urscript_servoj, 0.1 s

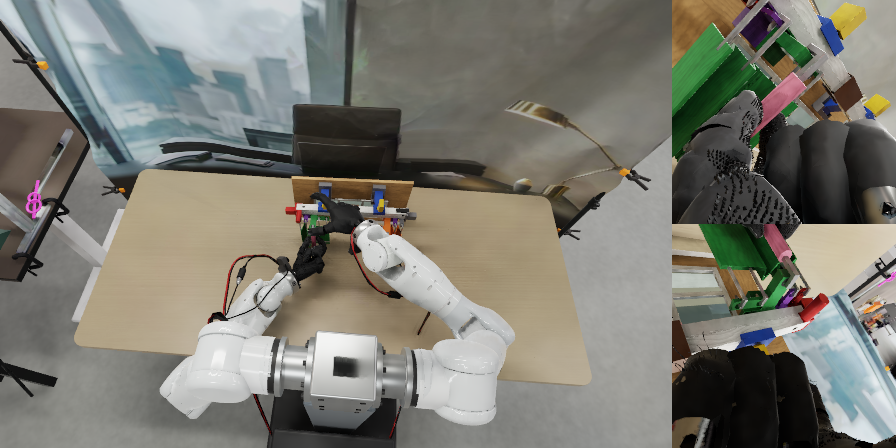R joints -58 -61 38 -109 -25 27 14, 453 89 261, -7 84 -54, -100 -5 4, 92, tips -72 -87 202, -64 -212 199, -21 -125 110, -6 -125 109, 8 -117 98. L joints 97 -60 -64 -94 -160 20 11, 462 108 132, 99 12 0, 12 -99 3, 11, tips -7 134 201, 0 150 192, -19 123 108, -9 124 94, 8 116 92. Camera -135 20 1262, 50 2 -86, 7 -100 2
servoj([-1.0175, -1.0637, 0.6628, -1.9092, -0.4424, 0.4682, 0.2433]) # right
rq_move(10) # right
set_thumb([-0.072, -0.087, 0.202]) # right
set_index([-0.064, -0.212, 0.199]) # right
set_middle([-0.021, -0.125, 0.110]) # right
set_ring([-0.006, -0.125, 0.109]) # right
set_little([0.008, -0.117, 0.098]) # right
servoj([1.6930, -1.0520, -1.1121, -1.6368, -2.7934, 0.3528, 0.1956]) # left
rq_move(225) # left
set_thumb([-0.007, 0.134, 0.201]) # left
set_index([0.000, 0.150, 0.192]) # left
set_middle([-0.019, 0.123, 0.108]) # left
set_ring([-0.009, 0.124, 0.094]) # left
set_little([0.008, 0.116, 0.092]) # left

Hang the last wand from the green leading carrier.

rq_move(4) # right
set_index([-0.063, -0.212, 0.199]) # right
servoj([1.6984, -1.0717, -1.1290, -1.6230, -2.7759, 0.3696, 0.2071]) # left
rq_move(255) # left
